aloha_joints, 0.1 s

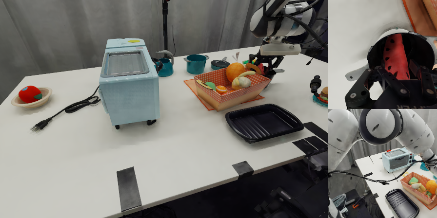R joints -11 48 -17 -92 16 146 2, 648 -327 58, 9 -11 -99, 59 81 -4, 60. Camera 167 407 427, 72 -31 -62, -41 -91 -3
[-0.193, 0.845, -0.297, -1.598, 0.282, 2.544, 0.027, 0.68]

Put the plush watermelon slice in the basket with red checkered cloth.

[-0.192, 0.843, -0.297, -1.599, 0.281, 2.544, 0.027, 0.63]
